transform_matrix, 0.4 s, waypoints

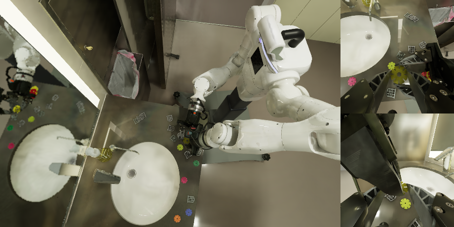R 377 270 89, 35 92 -17, 93 -36 0, 39. L 376 270 100, 39 -16 -90, -36 -93 1, 39. Camera 479 437 1071, -3 -31 -95, -100 10 0
right matrix: 0.067 0.934 0.351 0.377 0.161 -0.357 0.920 0.270 0.985 -0.005 -0.174 0.089; gripper: 0.039
left matrix: 0.848 -0.355 0.393 0.376 -0.316 -0.935 -0.163 0.270 0.426 0.014 -0.905 0.100; gripper: 0.039

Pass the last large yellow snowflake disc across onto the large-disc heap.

right matrix: 0.067 0.934 0.351 0.379 0.161 -0.357 0.920 0.269 0.985 -0.005 -0.174 0.088; gripper: 0.033
left matrix: 0.846 -0.362 0.393 0.375 -0.322 -0.932 -0.166 0.270 0.426 0.014 -0.905 0.100; gripper: 0.050
